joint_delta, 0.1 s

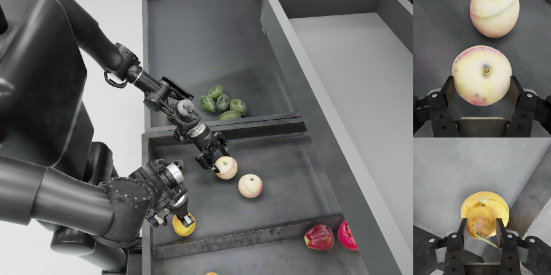R joints 63 2 -25 62 122 -30 28, 294 -85 80, 7 5 -100, 58 -81 0, 40. L joints -29 -4 -52 -34 -23 14 11, 437 123 55, 53 -34 -78, -54 -84 0, 72. Camera 362 -463 984, 2 61 -79, 100 -3 0

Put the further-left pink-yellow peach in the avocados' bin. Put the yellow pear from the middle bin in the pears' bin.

R504497501506502500502460 L503503499490499504499459
